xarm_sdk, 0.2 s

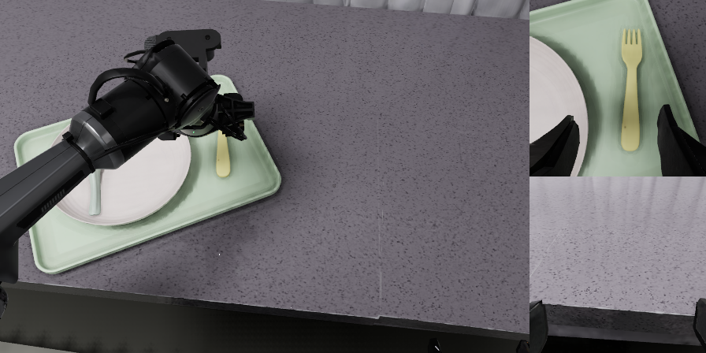R 176 -274 45, 94 11 -31, 11 -99 -2, 100. L 422 102 110, 48 8 -87, 19 -98 2, 59. Camera 14 -38 645, 53 7 -85, 13 -99 0
right.set_servo_cartesian([176.2, -274.3, 44.5, -176.5, -71.7, 2.8])
right.set_gripper_position(850)
left.set_servo_cartesian([421.8, 102.0, 110.4, 178.9, -29.2, 11.3])
left.set_gripper_position(505)

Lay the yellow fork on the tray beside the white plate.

right.set_servo_cartesian([176.2, -274.4, 44.6, -176.7, -71.7, 3.0])
left.set_servo_cartesian([420.8, 100.0, 106.4, 179.3, -28.0, 10.8])
left.set_gripper_position(511)
